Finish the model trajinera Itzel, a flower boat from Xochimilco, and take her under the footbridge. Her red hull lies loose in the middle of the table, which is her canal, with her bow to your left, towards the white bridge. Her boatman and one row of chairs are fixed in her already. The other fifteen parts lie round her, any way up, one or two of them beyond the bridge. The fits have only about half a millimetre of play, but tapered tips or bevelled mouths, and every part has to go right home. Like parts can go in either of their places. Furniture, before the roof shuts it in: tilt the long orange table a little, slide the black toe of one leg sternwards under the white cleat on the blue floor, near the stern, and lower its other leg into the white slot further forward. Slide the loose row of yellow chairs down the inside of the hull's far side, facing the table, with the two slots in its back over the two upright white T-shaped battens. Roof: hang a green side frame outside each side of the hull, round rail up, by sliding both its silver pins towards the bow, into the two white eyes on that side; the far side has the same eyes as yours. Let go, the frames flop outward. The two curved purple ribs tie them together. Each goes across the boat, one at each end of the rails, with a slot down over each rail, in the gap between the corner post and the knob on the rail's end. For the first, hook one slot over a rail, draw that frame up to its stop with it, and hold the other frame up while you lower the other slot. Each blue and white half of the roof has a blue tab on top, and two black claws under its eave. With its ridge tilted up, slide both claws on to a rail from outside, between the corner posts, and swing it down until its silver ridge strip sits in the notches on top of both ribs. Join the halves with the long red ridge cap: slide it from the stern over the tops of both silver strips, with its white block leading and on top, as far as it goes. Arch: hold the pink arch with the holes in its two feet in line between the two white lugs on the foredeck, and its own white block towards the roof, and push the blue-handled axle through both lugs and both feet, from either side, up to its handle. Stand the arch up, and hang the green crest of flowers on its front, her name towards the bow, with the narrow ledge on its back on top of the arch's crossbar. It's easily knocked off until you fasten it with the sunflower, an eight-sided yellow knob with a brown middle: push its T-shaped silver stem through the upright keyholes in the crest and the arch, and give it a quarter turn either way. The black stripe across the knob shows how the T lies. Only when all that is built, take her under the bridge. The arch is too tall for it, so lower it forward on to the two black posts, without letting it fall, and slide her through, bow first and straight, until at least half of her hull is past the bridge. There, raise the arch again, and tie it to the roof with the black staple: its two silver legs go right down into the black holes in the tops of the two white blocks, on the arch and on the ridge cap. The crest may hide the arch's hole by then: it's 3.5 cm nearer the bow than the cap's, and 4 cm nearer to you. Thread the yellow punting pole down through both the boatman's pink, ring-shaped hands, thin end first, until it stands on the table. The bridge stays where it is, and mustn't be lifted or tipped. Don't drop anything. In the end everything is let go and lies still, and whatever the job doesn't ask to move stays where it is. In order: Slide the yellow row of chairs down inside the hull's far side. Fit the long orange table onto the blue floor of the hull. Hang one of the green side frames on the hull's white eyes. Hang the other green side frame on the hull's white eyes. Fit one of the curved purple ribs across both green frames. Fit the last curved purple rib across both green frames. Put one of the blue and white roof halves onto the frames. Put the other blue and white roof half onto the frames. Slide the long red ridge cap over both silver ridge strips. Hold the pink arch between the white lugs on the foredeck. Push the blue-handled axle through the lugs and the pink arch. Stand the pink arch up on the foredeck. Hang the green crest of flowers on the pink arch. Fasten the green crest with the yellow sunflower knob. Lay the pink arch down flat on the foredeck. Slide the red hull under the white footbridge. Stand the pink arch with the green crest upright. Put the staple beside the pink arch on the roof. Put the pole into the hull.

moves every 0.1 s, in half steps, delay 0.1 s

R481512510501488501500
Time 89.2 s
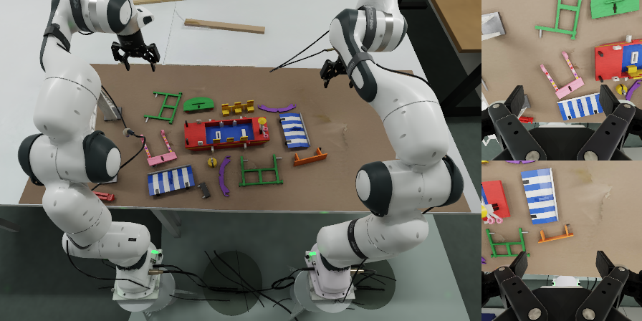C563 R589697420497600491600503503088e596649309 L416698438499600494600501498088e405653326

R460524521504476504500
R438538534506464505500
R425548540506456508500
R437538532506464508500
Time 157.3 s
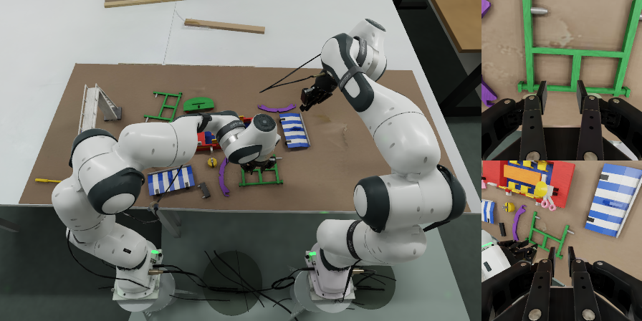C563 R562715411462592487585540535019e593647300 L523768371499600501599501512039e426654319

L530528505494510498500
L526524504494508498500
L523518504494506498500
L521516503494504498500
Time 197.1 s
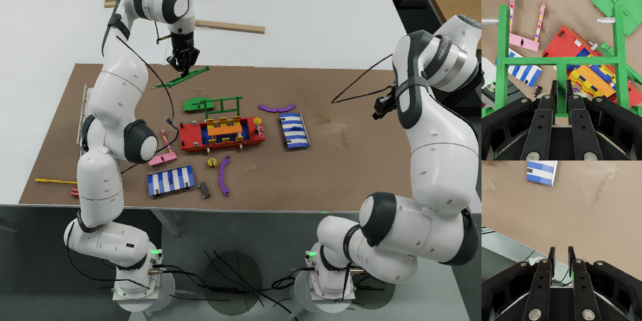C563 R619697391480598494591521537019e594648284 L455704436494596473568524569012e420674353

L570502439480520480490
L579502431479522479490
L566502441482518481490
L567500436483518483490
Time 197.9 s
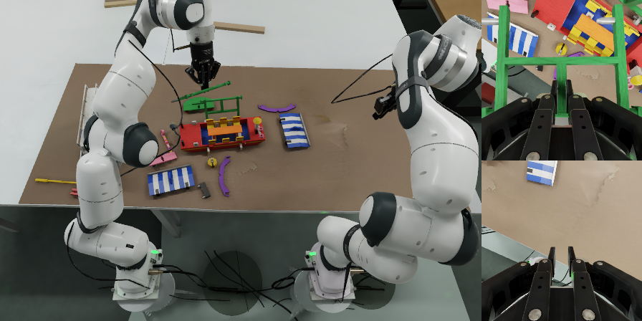C563 R619697391480598494591521537019e594648284 L474705421501592460580523556012e423672350

L571508440483516480490
L580510434482518478490
L565508445485516481490
L566514444483518480490
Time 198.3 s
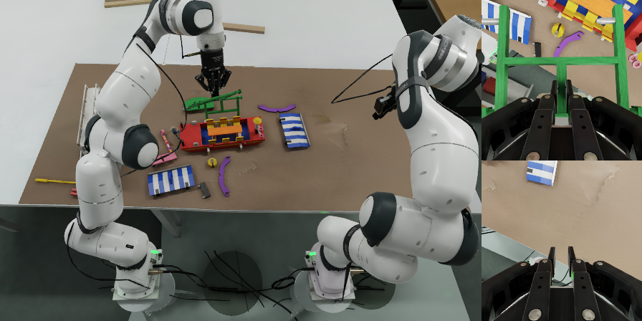C563 R619697391480598494591521537019e594648284 L484706414504589454585522549012e424671349

L567518442482518478490
L574522437480520474490
L559518448483518477490
L555530453482520476490
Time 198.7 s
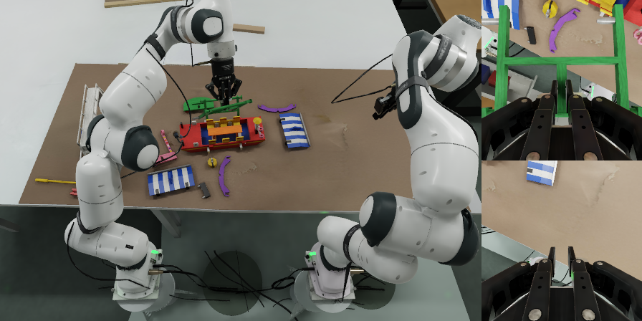C563 R619697391480598494591521537019e594648284 L493710406506585447588520542012e425671348

L552540453480524474490
L557552451478526470490
L547544462481520473490
L537556474480518474490
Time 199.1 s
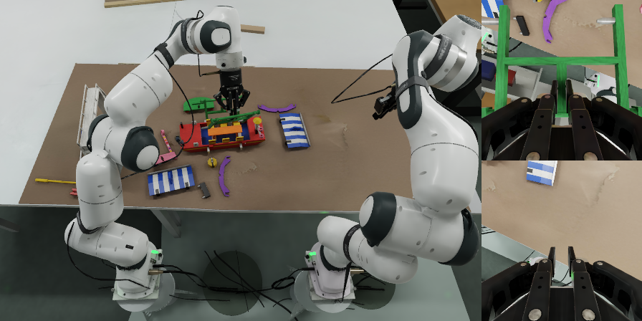C563 R619697391480598494591521537019e594648284 L500717399507580440593517533012e425671348

L526566483480518474490
L522578490480520471490
L519562493483516474490
L517566496483516474490
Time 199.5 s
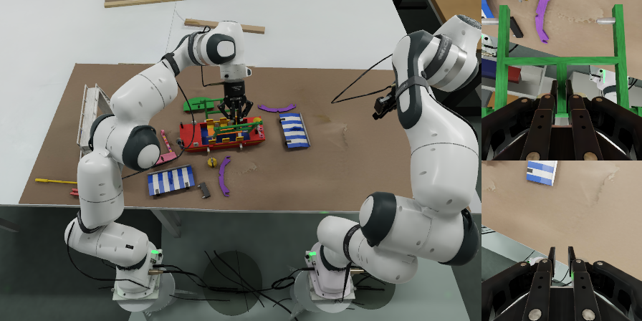C563 R619697391480598494591521537019e594648284 L502728397507576435596513525012e426672349

L517568499483516474490
L516574500481516473490
L517558502484512475490
L516554506486510477490
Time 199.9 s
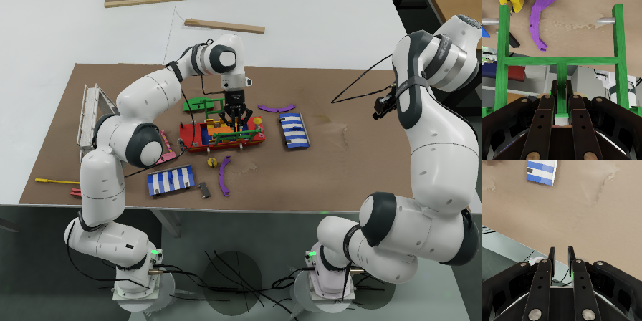C563 R619697391480598494591521537019e594648284 L502740397507571430598510519012e426676353

L516546509487510478490
L515542510489508479490
L513530509490508481490
L513526512492506482490
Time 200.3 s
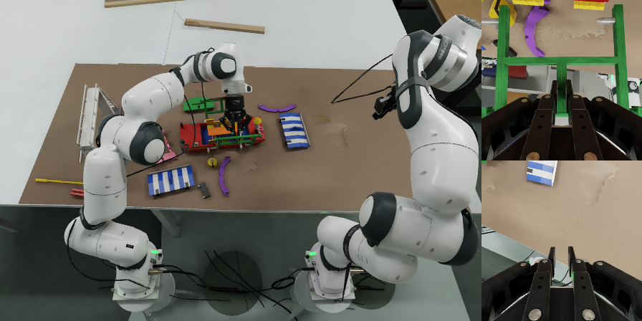C563 R619697391480598494591521537019e594648284 L502748397507568427598507516012e426680356

L512520513495506485490
L512518516495506485490
L512514516496506486490
L511514518496506486490
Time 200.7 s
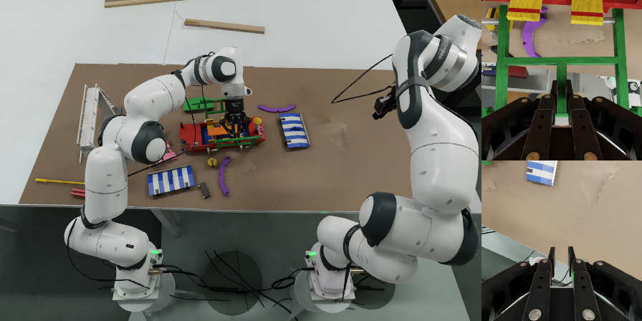C563 R619697391480598494591521537019e594648284 L502752397508567426599506516012e426682357

L511514521498506487490
L510514522498504487490
L509516524498504487490
L508510521498506487490
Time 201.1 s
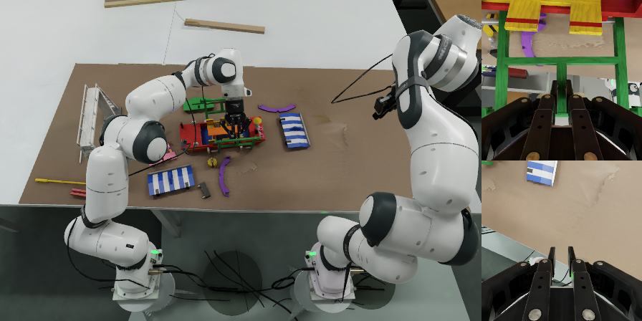C563 R619697391480598494591521537019e594648284 L502755398508566426599506516012e427683358

L508506518498506487490
L510502516498506487490
L509498514498506487490
L509498514498506487490
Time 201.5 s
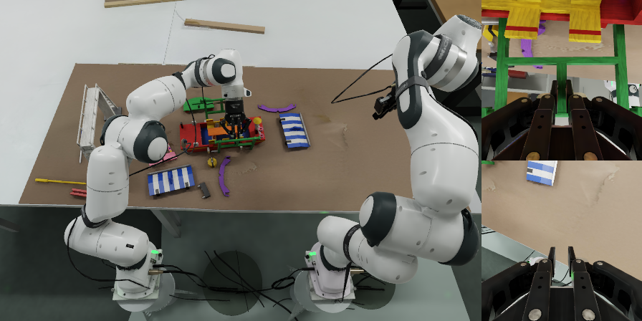C563 R619697391480598494591521537019e594648284 L502756399508566425599505516012e427684359

L509498514498506487490
L509498511498504490490
L507496507498502493490
L504492501
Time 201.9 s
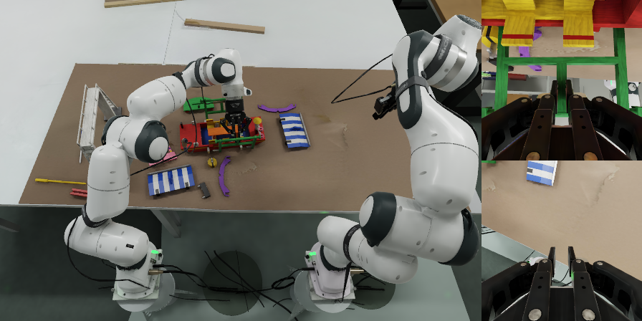C563 R619697391480598494591521537019e594648284 L503757401510566426599501514012e427686360

L501492499
L500492497
L500494497
L500496497
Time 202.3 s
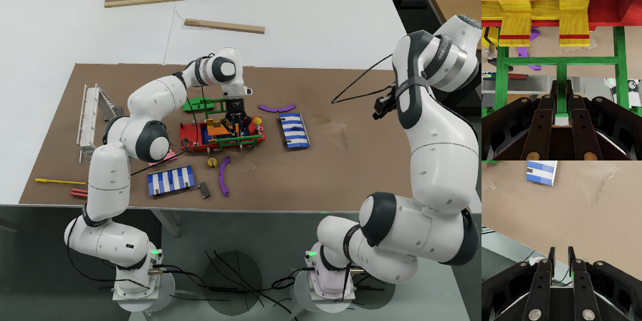C563 R619697391480598494591521537019e594648284 L504756401510566425599500513012e427687361

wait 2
L494502500
L489504504501498499490
L490504502
L487504499
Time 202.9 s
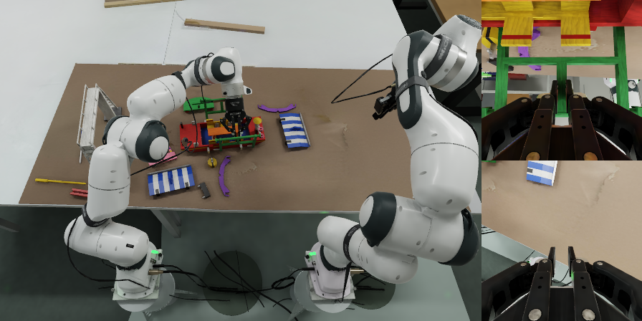C563 R619697391480598494591521537019e594648284 L503756402510566425599500514012e427687361

L486504495
L484504494
L481504491
L484502491
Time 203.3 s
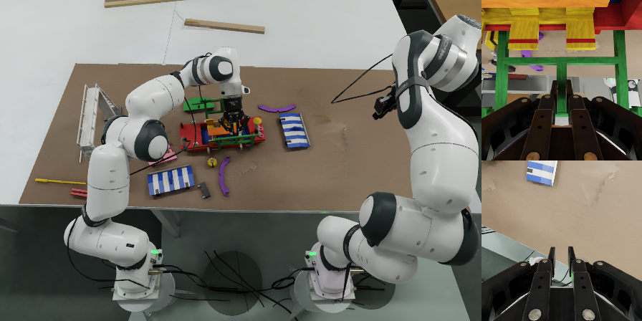C563 R619697391480598494591521537019e594648284 L501756402511565425599499514012e426687361

L488500492
L492498491
L494498492
L494498492
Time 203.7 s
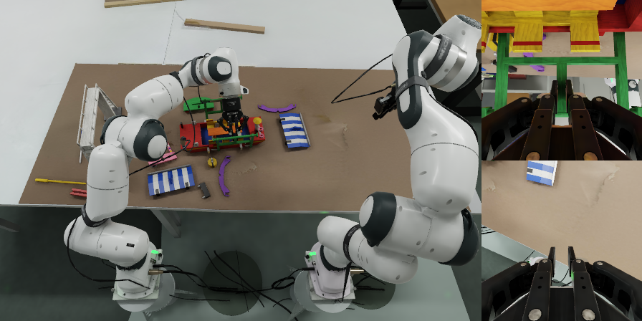C563 R619697391480598494591521537019e594648284 L500757402511565425599499514012e425686361

L494498492
L494500492
L497502495
L498504496
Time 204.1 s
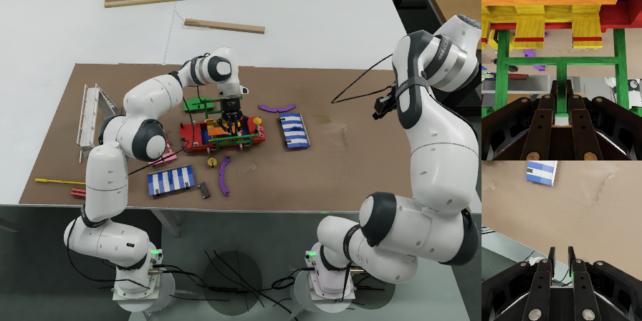C563 R619697391480598494591521537019e594648284 L500756401511566425599499514012e425685360

L499504499
hold
hold
hold
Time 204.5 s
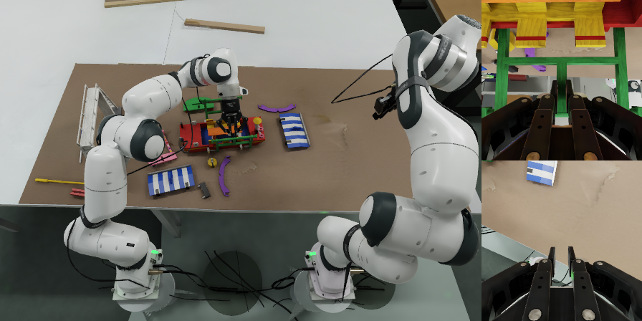C563 R619697391480598494591521537019e594648284 L499756401511566426599499514012e424683359

hold
hold
L503498503
L504498501
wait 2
L500500503
L499500501
L496500502
L494500500
L492498501
L490498499
L489498498
L487498497
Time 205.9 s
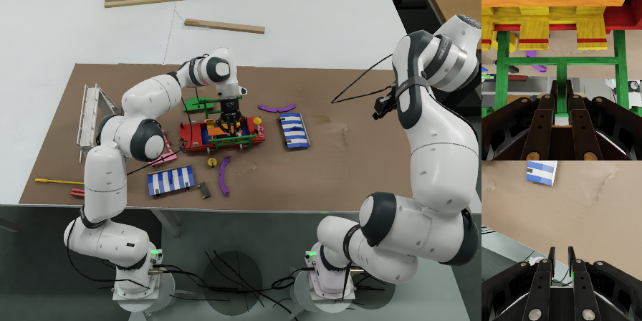C563 R619697391480598494591521537019e594648284 L499756401511566426599499514012e424683359

L488500495
L490500494
L490500494
L490500494
L490500494
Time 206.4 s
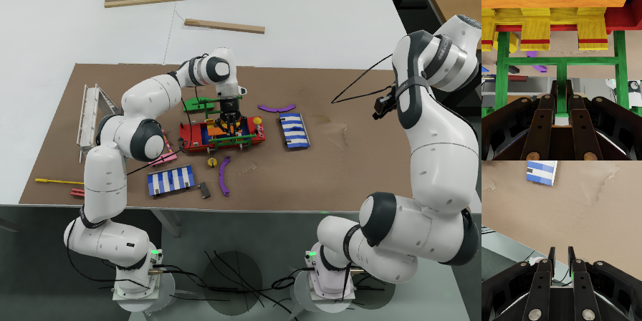C563 R619697391480598494591521537019e594648284 L498756401511566426599499514012e424683359

L491498495
L496498496
hold
hold
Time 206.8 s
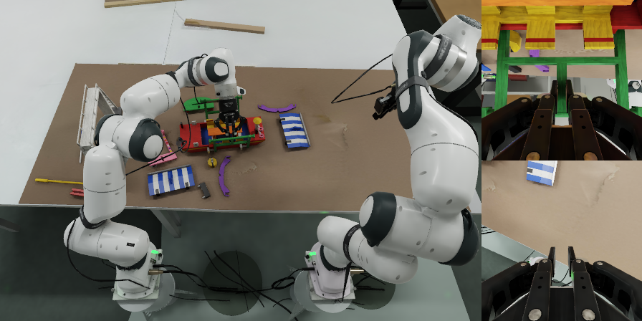C563 R619697391480598494591521537019e594648284 L497756401511566426599499514012e423682359

hold
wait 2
L500502497504500501490
L497502495507500501490
L494502492510500504490
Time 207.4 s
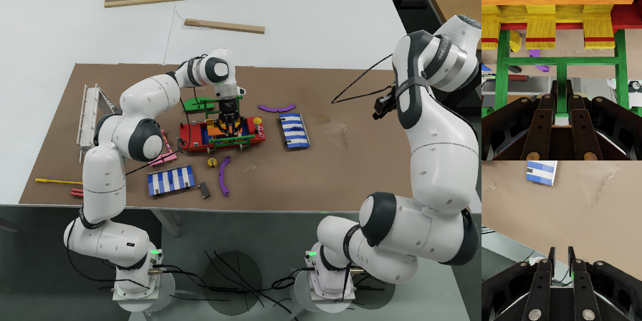C563 R619697391480598494591521537019e594648284 L497756401511566426599499514012e423681358

L489502488513500503490
L485502487513500503490
L482504487514502505490
L477504487510502504490
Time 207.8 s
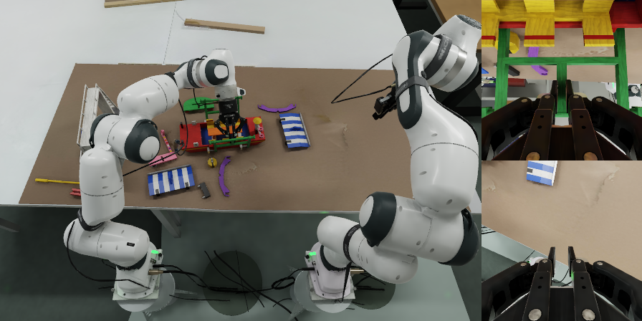C563 R619697391480598494591521537019e594648284 L497756400512570430599499515012e422677355

L472504489507502504490
L468504491506502505490
L467504492503502505490
L468504493503502505490
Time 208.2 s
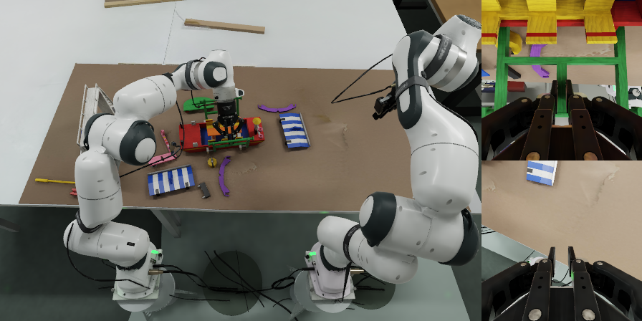C563 R619697391480598494591521537019e594648284 L496756398512573432599498515012e421673352

L470504495503502505490
L473504497503502505490
L477504499503502505490
L480504501503502505490
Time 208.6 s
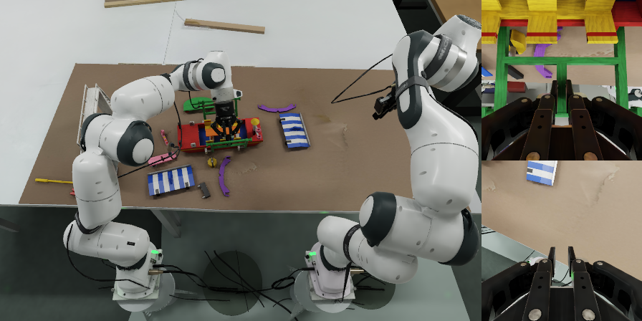C563 R619697391480598494591521537019e594648284 L494757398512573433599498516012e420672351

L483504501
L483502501
L482502503
L485502502
